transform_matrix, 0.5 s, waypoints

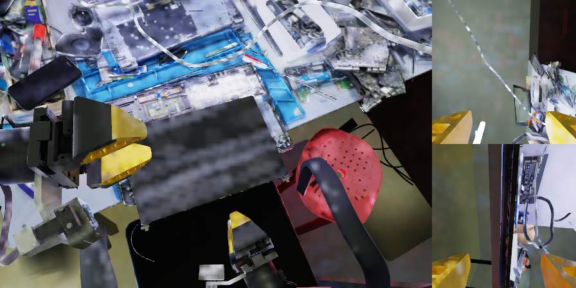R 218 3 19, 97 24 -9, 7 7 100, 56. L 290 138 280, -4 -100 -1, -1 1 -100, 56. Camera 157 109 591, 35 -16 -92, -19 -98 10
right matrix: -0.244 0.074 0.967 0.218 0.969 0.067 0.239 0.003 -0.047 0.995 -0.088 0.019; gripper: 0.056
left matrix: -0.999 -0.012 -0.043 0.290 0.043 0.006 -0.999 0.138 0.012 -1.000 -0.005 0.280; gripper: 0.056

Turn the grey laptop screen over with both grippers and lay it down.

right matrix: -0.244 0.069 0.967 0.215 0.970 0.042 0.241 0.003 -0.024 0.997 -0.077 0.030; gripper: 0.057
